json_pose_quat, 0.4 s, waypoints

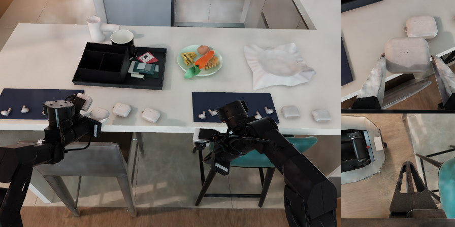R 367 -86 60, 8 49 -87, 99 -16 -1, 0. L 508 274 56, 82 -30 -49, -34 -94 0, 59. Camera 5 15 751, 61 2 -79, 6 -100 2
{"right": {"position": [0.367, -0.086, 0.060], "rotation": [0.167, -0.738, -0.625, -0.192], "gripper": 0.000}, "left": {"position": [0.508, 0.274, 0.056], "rotation": [0.086, 0.850, -0.152, 0.497], "gripper": 0.059}}

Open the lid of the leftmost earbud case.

{"right": {"position": [0.363, -0.084, 0.063], "rotation": [0.166, -0.740, -0.622, -0.194]}, "left": {"position": [0.476, 0.219, 0.055], "rotation": [0.157, 0.807, -0.244, 0.515], "gripper": 0.019}}
